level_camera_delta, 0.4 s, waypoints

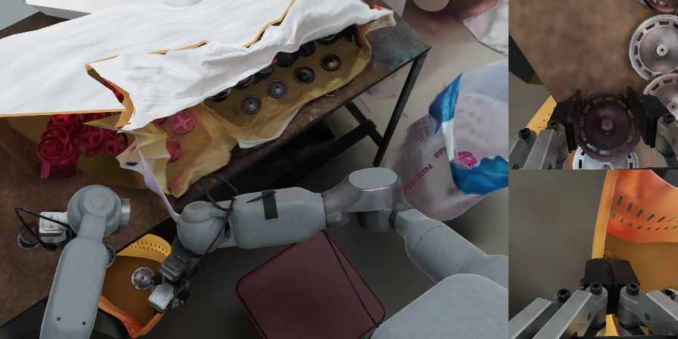R -227 1194 188, -41 81 -41, -83 -16 53, 3. L -406 1112 302, -38 92 -3, -8 0 100, 39. Camera 1124, 0 91 42, 100 0 0

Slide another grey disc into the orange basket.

R500500501500500500497 L535501498500532498499
